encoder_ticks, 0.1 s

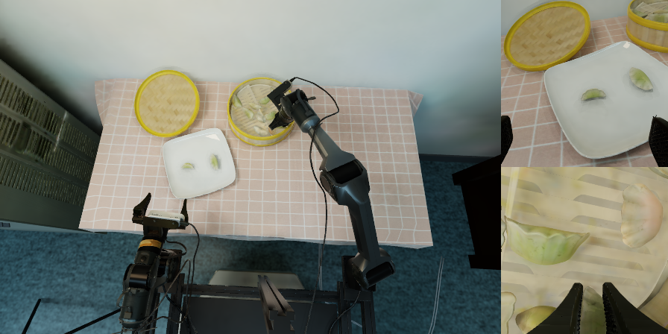R joints 27 142 -127 -7 64 -11, 506 -68 46, 28 1 -96, 62 -76 17, 14. L joints -4 -1 0 2 26 5, 172 290 138, 92 -2 -38, -8 -99 -15, 99. Camera 26 34 917, 32 1 -95, 4 -100 0
2355,3660,606,1964,2773,1924,14,2004,2041,2052,2069,2342,2101,99

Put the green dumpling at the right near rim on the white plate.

2357,3643,598,1966,2778,1925,9,2004,2041,2052,2069,2342,2101,99
